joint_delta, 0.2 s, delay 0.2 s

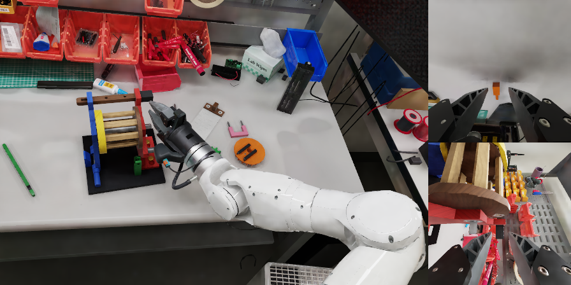R joints 19 -47 -48 -107 12 11 -38, 581 11 178, 73 68 0, 0 0 100, 30. L joints -40 -34 80 -62 40 -34 -6, 534 610 29, 44 22 -87, -43 90 1, 37. Camera -15 -8 858, 60 -15 -79, 0 -98 18

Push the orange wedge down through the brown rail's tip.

R500500500500500500500501 L537488488527494505517499
